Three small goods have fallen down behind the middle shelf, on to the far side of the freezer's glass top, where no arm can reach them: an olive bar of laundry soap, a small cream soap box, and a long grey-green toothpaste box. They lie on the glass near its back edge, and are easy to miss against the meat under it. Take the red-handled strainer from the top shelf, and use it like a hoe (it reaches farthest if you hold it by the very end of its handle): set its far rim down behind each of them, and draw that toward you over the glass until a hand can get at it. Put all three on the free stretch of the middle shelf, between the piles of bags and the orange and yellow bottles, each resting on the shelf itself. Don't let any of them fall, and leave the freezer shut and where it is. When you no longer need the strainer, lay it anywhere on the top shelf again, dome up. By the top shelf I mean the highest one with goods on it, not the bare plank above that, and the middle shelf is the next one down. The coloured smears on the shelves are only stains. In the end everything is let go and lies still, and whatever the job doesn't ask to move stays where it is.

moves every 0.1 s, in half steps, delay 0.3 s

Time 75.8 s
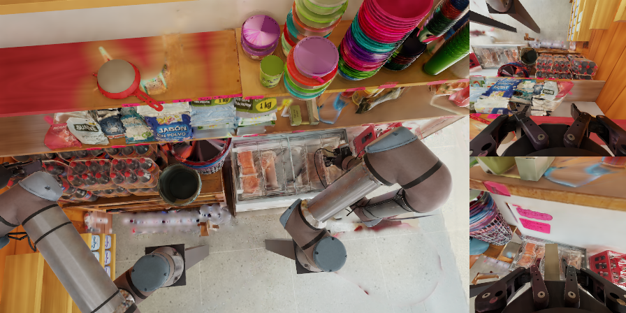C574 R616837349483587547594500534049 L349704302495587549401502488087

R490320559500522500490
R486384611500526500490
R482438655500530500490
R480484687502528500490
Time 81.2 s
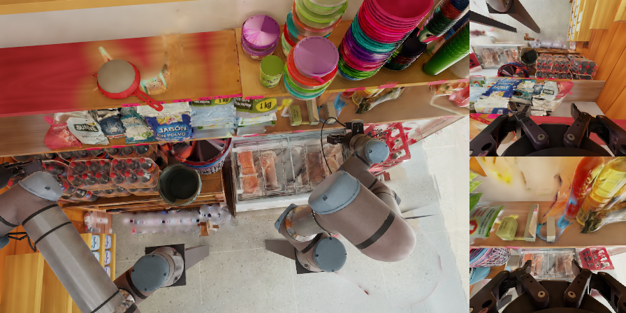C574 R614796359494587549599501510088 L349704302495587549401502488087

done
